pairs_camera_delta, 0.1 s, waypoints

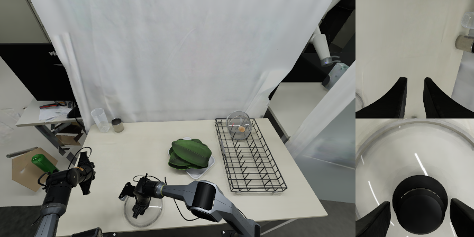R -169 415 800, -15 66 74, 35 -66 66, 67. L -377 225 710, -14 16 98, -14 -98 14, 19. Camera 913, 3 -70 -72

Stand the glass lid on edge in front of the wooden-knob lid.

R: position x=+0 y=+0 z=+1 rotation rx=+0.4 ry=-0.2 rz=+0.1 grip=-64 | L: position x=+0 y=+0 z=+0 rotation rx=+0.0 ry=+0.0 rz=-0.1 grip=+1
